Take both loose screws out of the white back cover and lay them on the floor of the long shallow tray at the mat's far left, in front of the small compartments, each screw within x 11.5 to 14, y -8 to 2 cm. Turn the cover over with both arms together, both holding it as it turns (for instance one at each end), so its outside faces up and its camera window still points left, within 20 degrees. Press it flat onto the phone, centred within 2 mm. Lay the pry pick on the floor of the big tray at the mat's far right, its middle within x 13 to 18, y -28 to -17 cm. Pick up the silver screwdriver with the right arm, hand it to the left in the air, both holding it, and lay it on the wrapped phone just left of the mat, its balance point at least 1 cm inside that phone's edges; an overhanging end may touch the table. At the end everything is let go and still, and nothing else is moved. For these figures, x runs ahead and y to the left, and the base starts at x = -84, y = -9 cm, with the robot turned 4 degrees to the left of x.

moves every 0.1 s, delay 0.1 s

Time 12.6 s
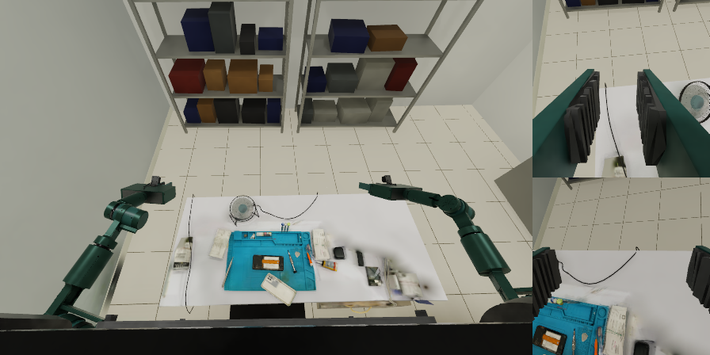C556 R605698374465570563593531518080e637636257 L396694373505570571600502491022e385641250 E500556

R495502498498497506500 L508504496498501500500
R493504497498496509500 L510505494498502500500
R493504497497496510500 L511506493498502501500
R494503498498497507500 L508504495
R495503498498497507500 L508504495498502500500
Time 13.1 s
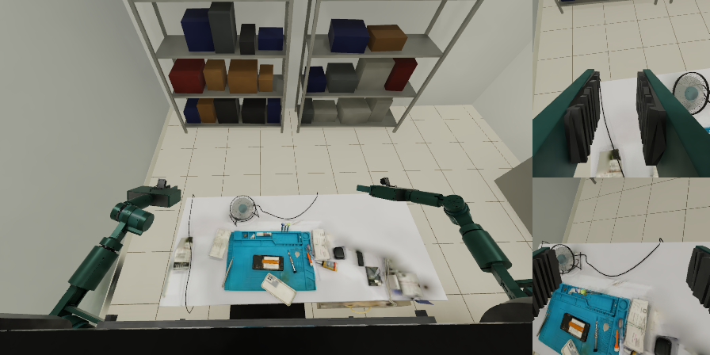C556 R601700372450566556586546523080e639635262 L401697371506573569599502488022e387641249 E500556

R493504497497496509500 L510506494498502500500
R492503498497496510500 L511506494498502501500
R494502499498497507500 L508504495
R494502499498497507500 L508504495498502500500
R493503498498496509500 L510505494497502500500
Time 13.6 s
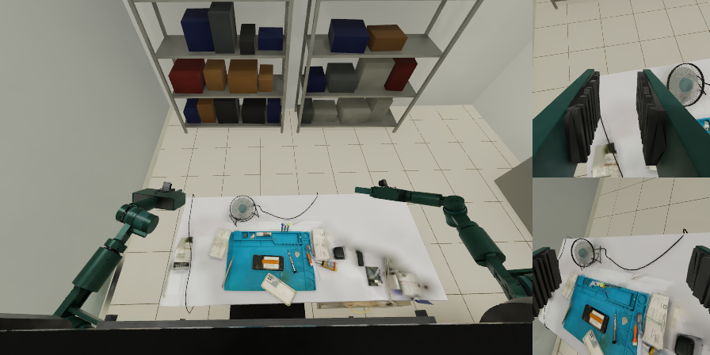C556 R599703371438561550578558525080e638634268 L405699368508575566599503485022e388641249 E500556

R492504497498495510500 L511506494498502501500
R494502499498497508500 L508504496
R494501500498497507500 L508504495498501500500
R493503498497496509500 L510506494497502500500
R492503498497496510500 L511506493498502501500
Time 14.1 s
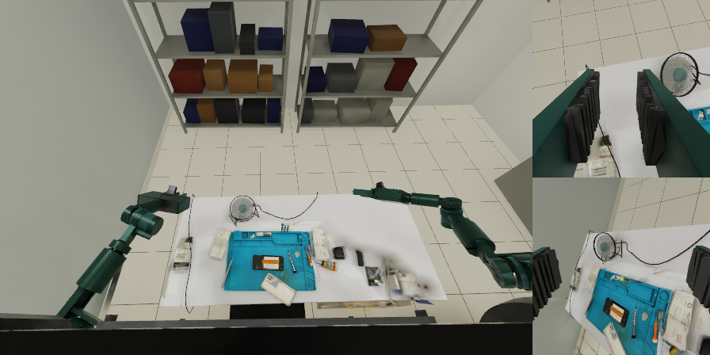C556 R595705369426553542566570528080e635632279 L410702365509578562598503482022e390642248 E500556

R495502499498497507500 L508503496
R494501500498497507500 L508504496498502500500e497500502
R493502499498496509500 L510506494497502500500e495510503
R492503497497496510500 L510506493498502501500
R494504500498497507500 L507506496
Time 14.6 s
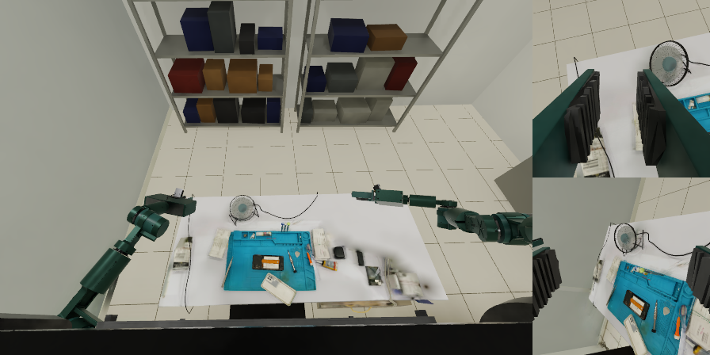C556 R590706365416543533552581528080e629624298 L415704359511580559598502479022e390643246 E500556

R495505500498497508500 L507506496498501500500
R493506497497496509500 L510507494498502500500
R492506495497497507500 L511508494498502501500
R496505499498496507500 L506506496
R499504501499497505500 L503503499e496523506
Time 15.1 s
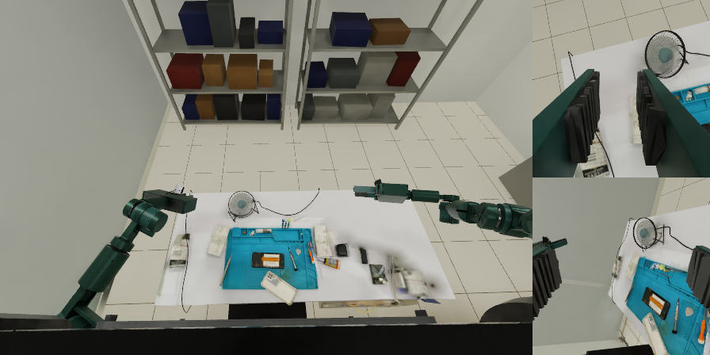C556 R587694363409532527539588527080e631620302 L419693355511582556597503476022e391642247 E500556

R497505500498496506500 L506505497499502500500e496524508
R493507497496495507500 L511507494498503500500
R491506496495497507500 L511508494498502501500
R495505498497497506500 L506505496
R498504500499497504500 L504502499
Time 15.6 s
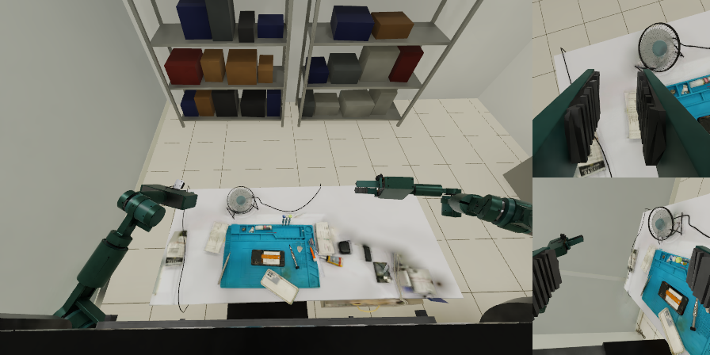C557 R588688363405524520528593523080e635621306 L427687355512584553596503473022e396645253 E500556

R496505499497497504500 L507505497499501500500
R493507497495496506500 L510507494498502500500e499519511
R491507496494495507500 L511507494497502500500e499521513
R494506497496496505500 L508505496
R494507498496496505500 L508506496499502500500
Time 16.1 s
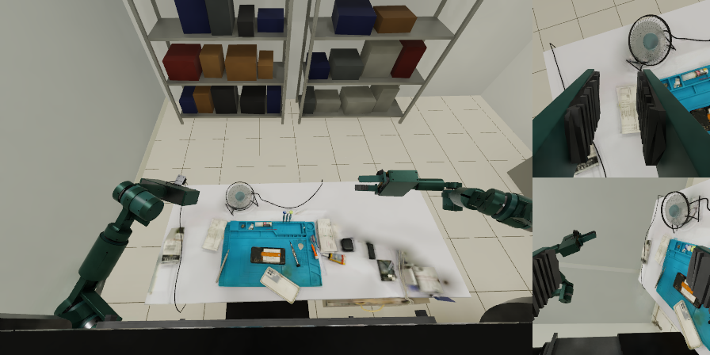C555 R582674358402517513519597517080e631614305 L428673351514585550595502469022e393640256 E500556

R492507497494496505500 L510507495498502501500
R490509496493495505500 L511508494498502501500
R493506497495496504500 L509505496e501517513
R493506497495496504500 L508505496499502500500e500516514
R491508495492496504500 L509506495498502501500
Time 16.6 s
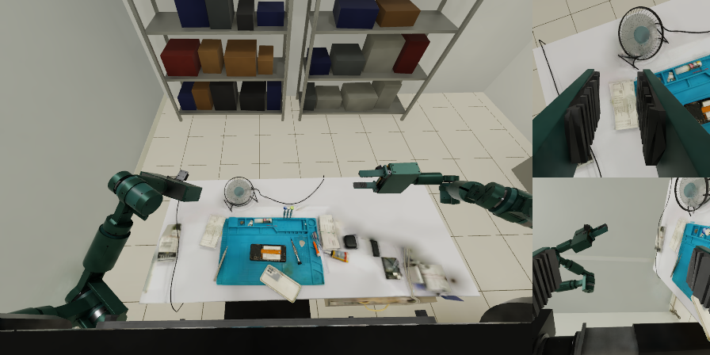C557 R581669354400509503510599508080e632616306 L435668343515587547595502467022e400643257 E500556

R490509495491495504500 L511507494497502501500
R493506497495496502500 L508505496
R493507497495496502500e497512504 L508506496499501500500e500512511
R490507496491495503500 L510506494498502500500e502515516
R489510495490494503500 L510508495498502501500
